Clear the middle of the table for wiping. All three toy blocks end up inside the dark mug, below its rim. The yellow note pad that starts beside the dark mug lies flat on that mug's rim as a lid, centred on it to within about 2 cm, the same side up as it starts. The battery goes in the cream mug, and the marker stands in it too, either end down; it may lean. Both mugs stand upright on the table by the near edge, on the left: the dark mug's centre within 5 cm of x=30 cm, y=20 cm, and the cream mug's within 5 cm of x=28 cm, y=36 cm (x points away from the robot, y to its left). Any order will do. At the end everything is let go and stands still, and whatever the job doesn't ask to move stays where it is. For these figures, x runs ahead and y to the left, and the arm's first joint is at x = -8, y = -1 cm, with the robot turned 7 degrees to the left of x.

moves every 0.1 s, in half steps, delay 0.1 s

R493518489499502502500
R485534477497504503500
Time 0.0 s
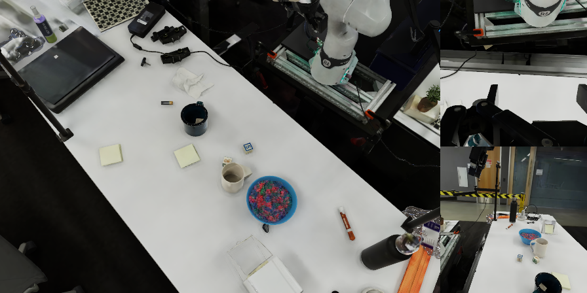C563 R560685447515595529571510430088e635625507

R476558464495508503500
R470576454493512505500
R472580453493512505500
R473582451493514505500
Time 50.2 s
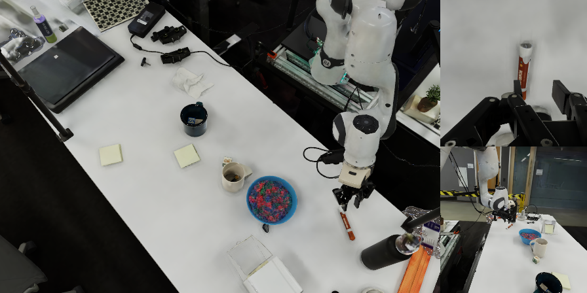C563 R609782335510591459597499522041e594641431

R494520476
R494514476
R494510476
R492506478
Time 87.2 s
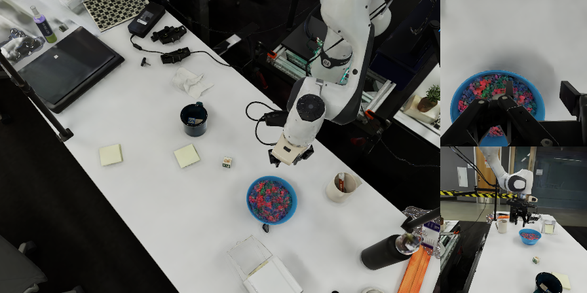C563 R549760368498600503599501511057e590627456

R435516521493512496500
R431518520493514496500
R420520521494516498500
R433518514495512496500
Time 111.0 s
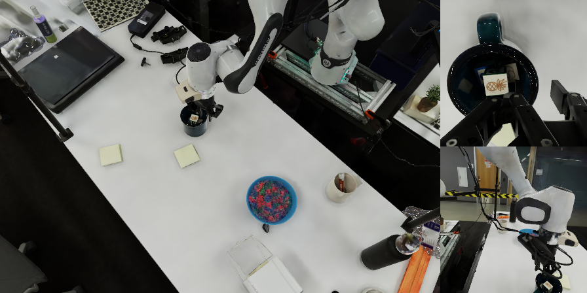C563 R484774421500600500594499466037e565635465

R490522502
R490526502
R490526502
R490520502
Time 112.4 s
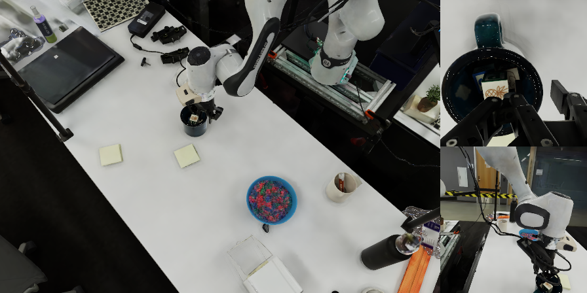C563 R484778421501600500594499466037e563637464

R494500498
R494500498
R494500498
R494500498
R494500498
R496500499
R496500499
R496500499
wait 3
R498500499502500501463
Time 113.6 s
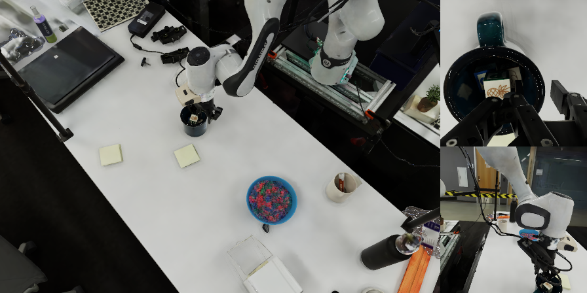C563 R483778421500600500594500466037e563637464

R498500499500500500463
R498500499500502500466
R500500497500502500477
R500500497500502500485
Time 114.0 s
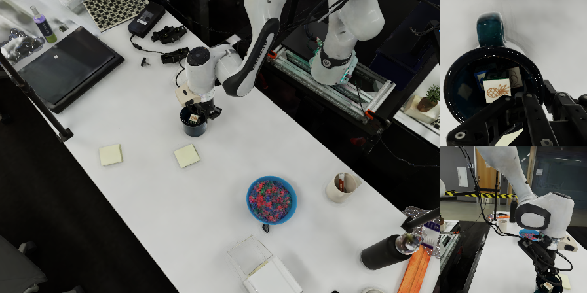C563 R483778421500600500594500467016e563637464

R500500497500502500485
R500500497500502500485
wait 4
R500478497
R503458497
R527432483500510500490
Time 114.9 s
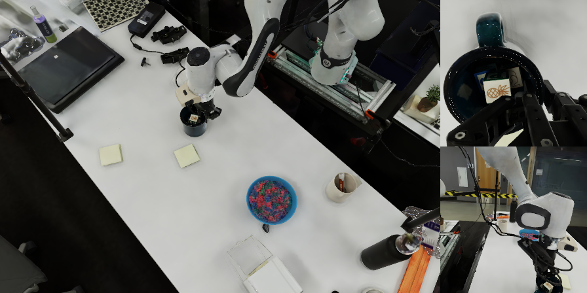C563 R483778421500600500594500466016e564637464

R553408471500520500490
R580406460500524500490
R598412457500524500490
R612426463500524500490
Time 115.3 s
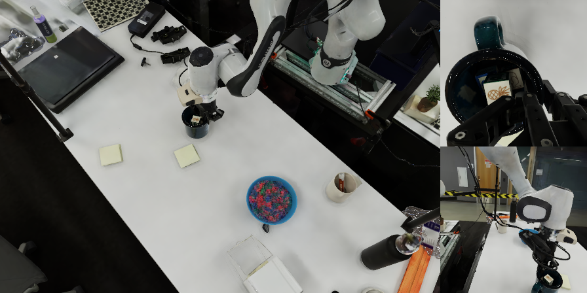C563 R488771414500600500590501457015e568634463

R591444482500518500490
R591454485498518499490
R589458484498518499490
R595458478498522499490
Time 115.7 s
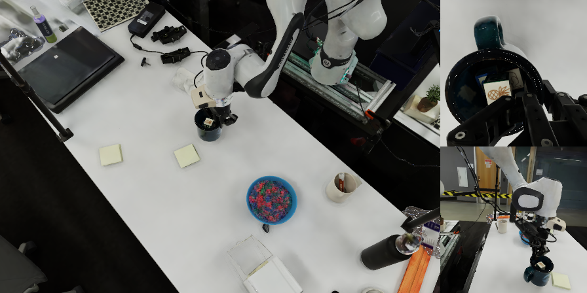C563 R500767409501600501586500449015e576630463

R578458482499516502490
R580458479499516502490
R585458477497518503490
R593460473497522503490
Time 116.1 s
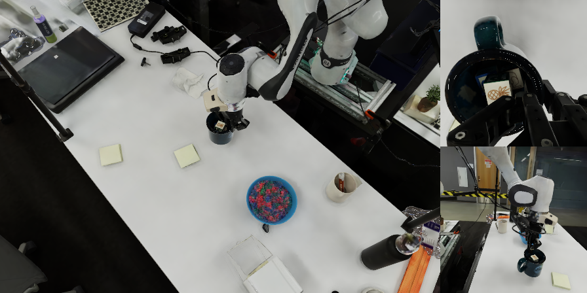C563 R510766404501600502582500442015e581628463

R576462481497516503490
R578464479497518503490
R579464477496520505490
R588466472496522505490
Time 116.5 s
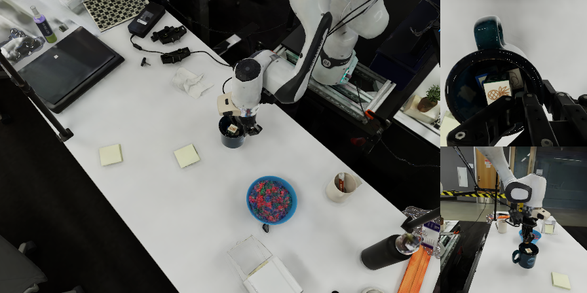C563 R521765398502600502576500435015e585626463

R572468482496516505490
R576468481497516503490
R578468479497518503490
R586468473497522503490
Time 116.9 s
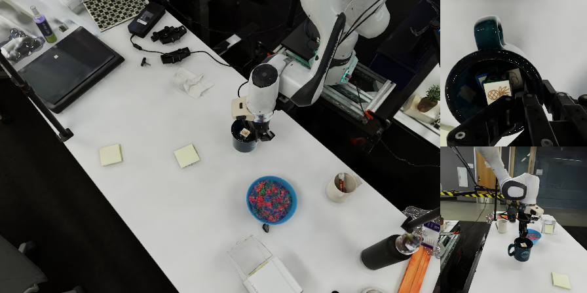C563 R532765393502600502570500429015e589625462

R568468481497518503490
R572470479497518503490
R575472479496520505490
R583472476496522505490
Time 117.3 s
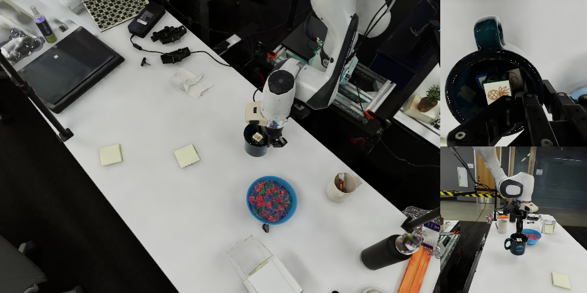C563 R542764387502600502563500423015e592624462

R568474484497516503490
R571474484497516503490
R574474481497518503490
R580476476497522503490
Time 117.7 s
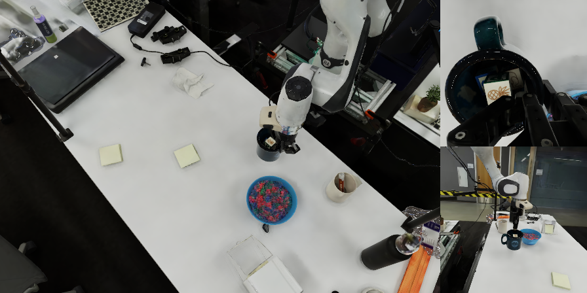C563 R553764382502600501557500418015e595623461

R565476484497516503490
R568478481499516504490
R569482480499520504490
R576484475499522504490
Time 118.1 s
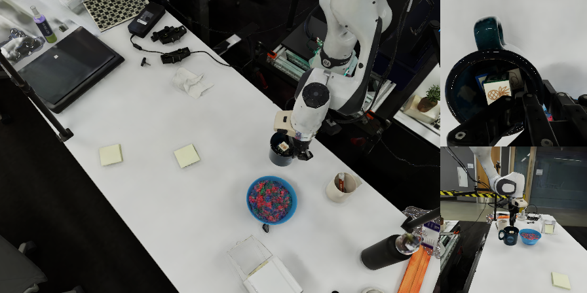C563 R564764376502600501549500413015e597623460

R559486482499516504490
R553496484499514504490
R542506488499514504490
R537512490499514504490
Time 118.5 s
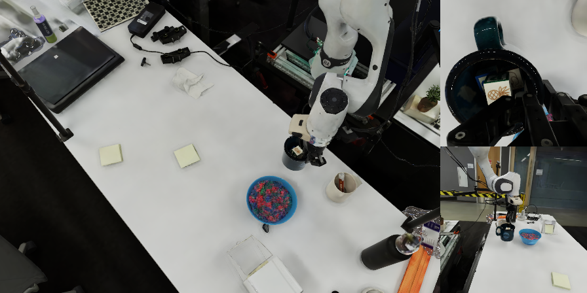C563 R574765372502600501541500409015e599624458

R535514490499512504490
R530510492499508504490
R518508497499506504490
R508506499
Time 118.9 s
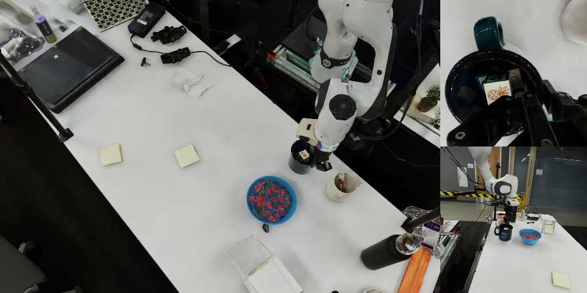C563 R579769370502600500536500407015e598625455

R502506501
R497506503
R497506503
R497506503
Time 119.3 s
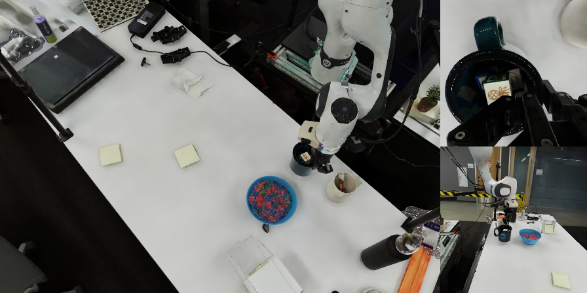C563 R580772369501600500535500406015e596626453

R496500502500502503490
R495494503
R495488503
R494484500
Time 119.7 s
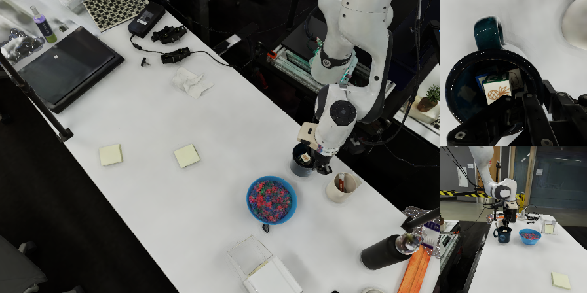C563 R580774370502600501534500406015e595627452

R494484500
R494484500
R494484500
R494484500
R494484500
R494484500
R496484502
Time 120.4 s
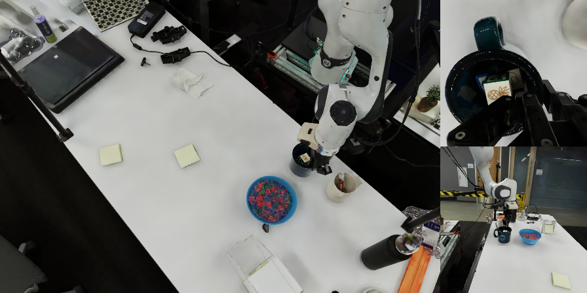C563 R580773369501600501534500406015e595627452

R497486503
R498490506
R499494507
R501496508
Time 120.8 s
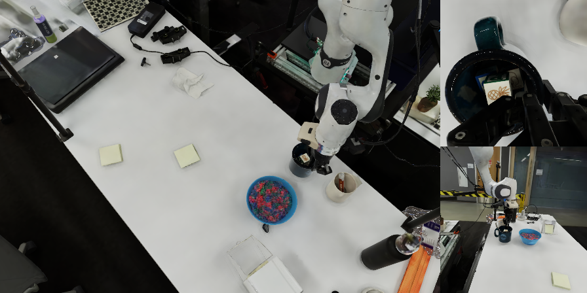C563 R579772369501600500534500406015e596626453

R501496508
R501496508
R501496508
R501496508
R502498510
R502498507
R502500507
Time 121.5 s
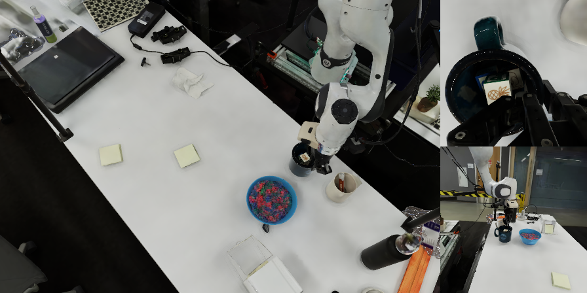C563 R579772369500600500534500406015e596626453

R503500505
R503502505
R502502504
R502502504
R502502504
R502502504
R502502504
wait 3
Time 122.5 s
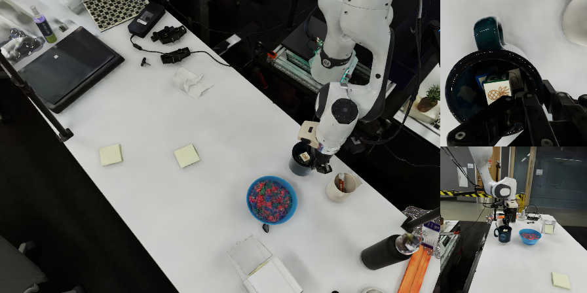C563 R579772370500600501534501406015e596626453

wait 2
R501508498
R501516498
R501524498
R501526496
R501530493
